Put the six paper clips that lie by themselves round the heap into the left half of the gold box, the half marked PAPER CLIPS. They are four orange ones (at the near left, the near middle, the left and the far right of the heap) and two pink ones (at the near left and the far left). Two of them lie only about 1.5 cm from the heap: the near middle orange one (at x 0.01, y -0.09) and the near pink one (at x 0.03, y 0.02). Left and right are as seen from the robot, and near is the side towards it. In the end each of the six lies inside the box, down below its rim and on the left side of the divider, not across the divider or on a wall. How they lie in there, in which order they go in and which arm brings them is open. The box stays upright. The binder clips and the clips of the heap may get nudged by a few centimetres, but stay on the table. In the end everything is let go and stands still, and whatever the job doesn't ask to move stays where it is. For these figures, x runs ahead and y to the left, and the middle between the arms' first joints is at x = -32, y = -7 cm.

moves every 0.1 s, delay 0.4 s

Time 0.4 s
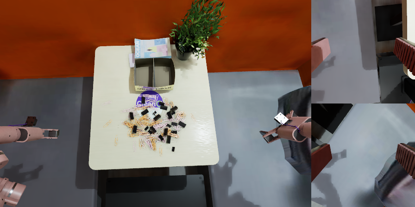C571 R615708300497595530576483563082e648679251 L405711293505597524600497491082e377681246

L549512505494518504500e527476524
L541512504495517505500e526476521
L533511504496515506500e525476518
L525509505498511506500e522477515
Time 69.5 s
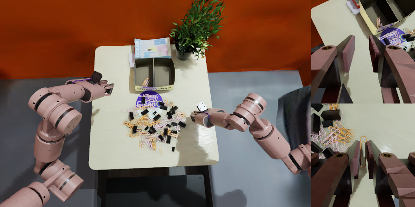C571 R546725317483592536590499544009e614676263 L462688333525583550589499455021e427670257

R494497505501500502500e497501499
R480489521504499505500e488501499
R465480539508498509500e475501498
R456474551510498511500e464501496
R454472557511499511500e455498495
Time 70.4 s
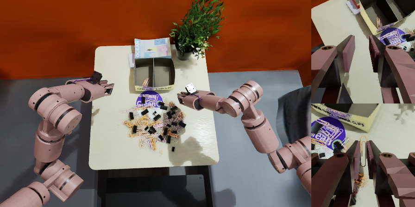C571 R529713337469583547588506547009e599674263 L462688333525583550589499455021e427670257

R458513506505493499500e460486485
R459515496503493499500e467487486
R466513491502494499500e476490488
R479508492501496500500e486494492
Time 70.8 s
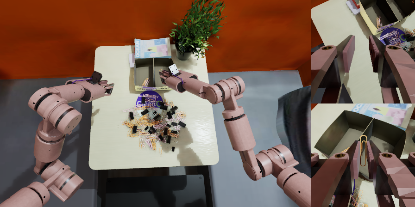C571 R510708356460571558585505553009e579670257 L462688333525583550589499455021e427670257

R492503496e495498497
R498500499
hold
hold
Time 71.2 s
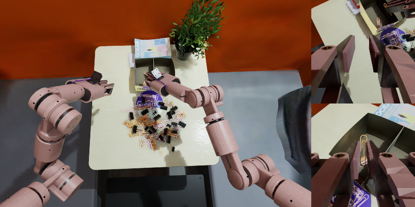C571 R495713355455568558579501561009e566665252 L462688333525583550589499455021e427670257

hold
R498505504
R496509508501500500500
R497507507
R498508506501501501500
R498510507
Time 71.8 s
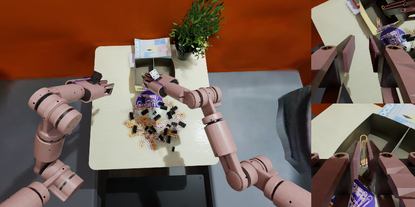C571 R493714354454568557579501562009e565665251 L462688333525583550589499455021e427670257

R498509504
R498508504
R498511505
R499508503e505496506
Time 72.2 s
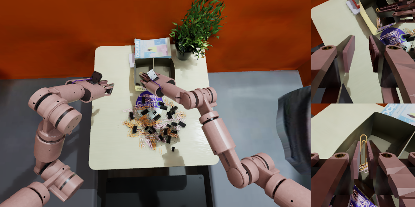C571 R491718357454567558579501561009e565662253 L462688333525583550589499455021e427670257

R500507501e504499504
R500509502
R499507501
R500503501e501500501
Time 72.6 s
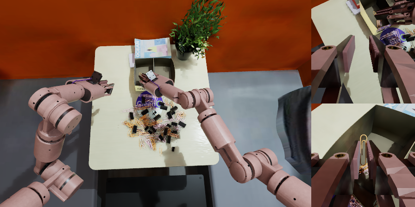C571 R490722358454567558579501561009e566659256 L462688333525583550589499455021e427670257

R500502500501500500506e501504499
R499501499501500501507e502505499
R501500500500500500505
hold
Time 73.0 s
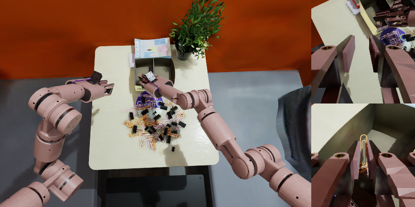C571 R490725359454567558579501561009e567656258 L462688333525583550589499455021e427670257

hold
hold
R500491499
R501482499
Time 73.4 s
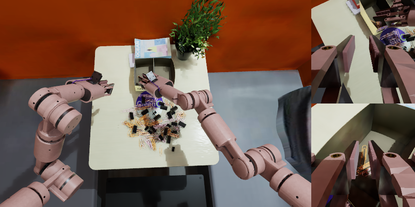C571 R490725359454566559580501561014e567658258 L462688333525583550589499455021e427670257

R503477496
R504476492
R506479487501500500508
R507481483500500500508
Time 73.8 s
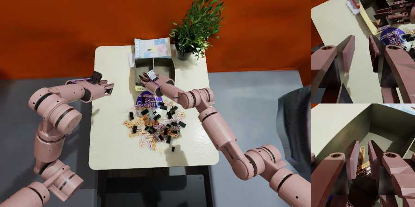C571 R491722360454566559580501560014e568659257 L462688333525583550589499455021e427670257

R504491489
R501498498
hold
hold
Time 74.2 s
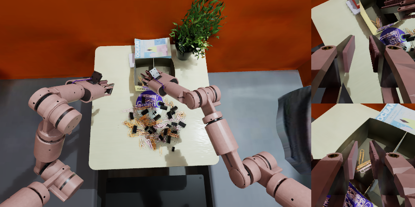C571 R494712356454566560580500560019e568666252 L462688333525583550589499455021e427670257

hold
R499501498e500501500
R495502492497500501500e500500500
R491504483493500502500e500499500
